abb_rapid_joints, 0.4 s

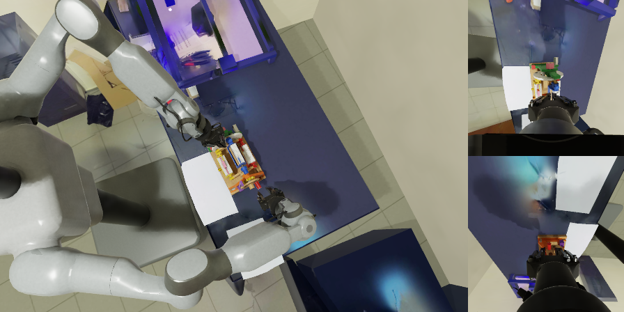R joints 32 62 -104 38 -117 -12 72, 626 -193 163, -6 50 -87, -99 -12 0, 33. L joints -57 -72 109 -97 101 -30 -9, 549 12 215, 35 -21 -91, 94 10 34, 6. Camera 461 -308 1344, 9 23 -97, 93 -36 0
T_ROB_R: MoveAbsJ [32.3,62.2,-103.8,37.8,-116.9,-12.3,71.8], vmax, fine, tool0;
T_ROB_R: g_MoveTo 33.1;
T_ROB_L: MoveAbsJ [-56.9,-71.7,108.7,-97.1,100.7,-30.1,-8.7], vmax, fine, tool0;
T_ROB_L: g_MoveTo 5.8;

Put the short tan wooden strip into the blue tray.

T_ROB_R: g_MoveTo 33.6;
T_ROB_L: MoveAbsJ [-64.1,-68.9,108.7,-102.3,99.4,-31.1,-11.6], vmax, fine, tool0;
T_ROB_L: g_MoveTo 40.0;
